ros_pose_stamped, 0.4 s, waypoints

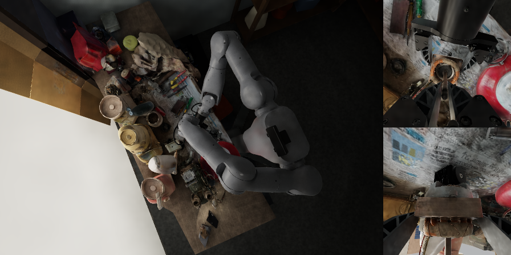R 314 -198 80, 67 47 -57, -58 82 0, 75. L 325 -190 172, 0 -1 -100, -74 68 0, 8. Camera 361 -79 1352, -5 -11 -99, -92 39 0
right_pose: {position: {x: 0.3144, y: -0.1977, z: 0.0800}, orientation: {x: -0.268, y: 0.845, z: 0.141, w: 0.441}}
right_gripper: {position: 0.0746}
left_pose: {position: {x: 0.3253, y: -0.1897, z: 0.1715}, orientation: {x: 0.402, y: -0.915, z: 0.002, w: 0.004}}
left_gripper: {position: 0.0082}

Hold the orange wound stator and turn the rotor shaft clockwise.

right_pose: {position: {x: 0.3144, y: -0.1976, z: 0.0801}, orientation: {x: -0.268, y: 0.845, z: 0.141, w: 0.440}}
right_gripper: {position: 0.0341}
left_pose: {position: {x: 0.3257, y: -0.1884, z: 0.1716}, orientation: {x: 0.068, y: -0.998, z: 0.001, w: -0.001}}
left_gripper: {position: 0.0000}
